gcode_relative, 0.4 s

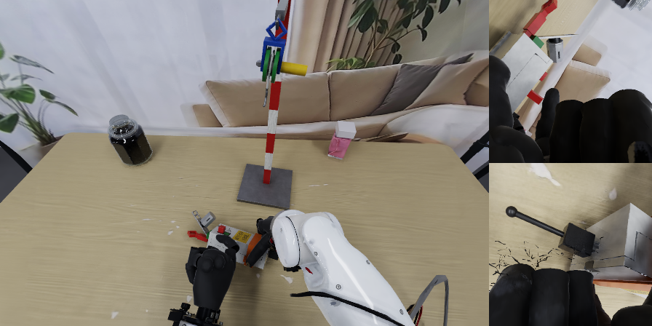R 380 -62 44, -28 52 -81, -82 31 48, 80, tips -23 -88 213, -6 -198 208, -4 -128 129, 4 -129 100, 23 -132 101. L 357 68 99, 63 14 -76, 77 -18 61, 49, tips -28 127 200, -12 186 194, -21 139 96, -6 135 87, 10 128 81. Camera 161 -12 621, 68 1 -74, 0 -100 -1

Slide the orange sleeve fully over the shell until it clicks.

T1 G91 G1 X-7.1 Y2.9 Z-0.9 A-3.7 B-9.8 C0.5 S36.7
T2 G91 G1 X10.9 Y10.0 Z12.3 A0.3 B8.4 C-1.9 S34.5
T2 M100 (thumb) 10.2 10.8 -3.3
T2 M100 (index) 7.3 -12.1 -5.1
